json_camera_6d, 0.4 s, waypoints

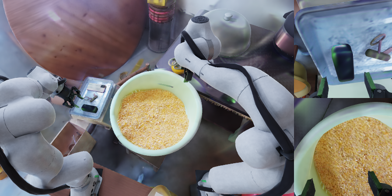R 209 -127 936, 1 52 85, 7 85 -52, 88. L -457 32 1129, 46 52 72, 25 -86 45, 63. Camera 1528, -1 -52 -85
{"right": {"position": [0.209, -0.127, 0.936], "rotation": [0.998, -0.063, 0.030, 0.070, 0.850, -0.521], "gripper": 0.088}, "left": {"position": [-0.457, 0.032, 1.129], "rotation": [-0.854, 0.027, 0.520, 0.249, -0.855, 0.455], "gripper": 0.063}}

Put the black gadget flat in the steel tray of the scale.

{"right": {"position": [0.209, -0.127, 0.936], "rotation": [0.997, -0.064, 0.029, 0.070, 0.850, -0.522], "gripper": 0.087}, "left": {"position": [-0.462, 0.017, 1.105], "rotation": [-0.857, 0.028, 0.515, 0.250, -0.851, 0.462], "gripper": 0.087}}
